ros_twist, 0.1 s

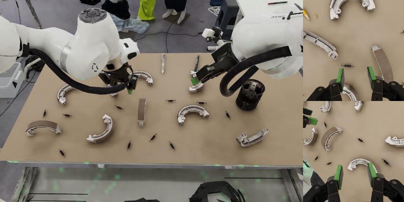R 441 -151 161, 17 58 -79, 58 -71 -40, 46. L 460 119 100, 20 -9 -98, -29 -96 2, 46. Camera -124 -6 705, 66 2 -75, 1 -100 -2

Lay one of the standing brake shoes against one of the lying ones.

right_twist: {linear: {x: -0.028, y: 0.095, z: 0.111}, angular: {x: 0.72, y: 0.52, z: 0.09}}
right_gripper: {position: 0.046}
left_twist: {linear: {x: -0.031, y: -0.173, z: -0.032}, angular: {x: 0.15, y: 0.54, z: 0.53}}
left_gripper: {position: 0.046}
